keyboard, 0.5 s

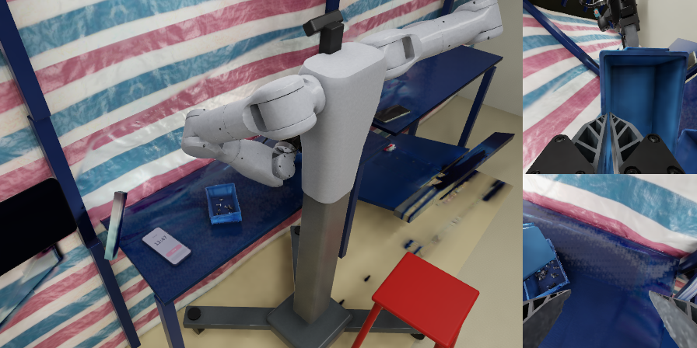R 299 767 1395, -53 82 22, 39 1 92, 82. L 135 797 1243, 35 -16 92, 67 73 -12, 2. Camera 968, 0 64 77, 100 0 0

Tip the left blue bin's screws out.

L> r3 k1 x2
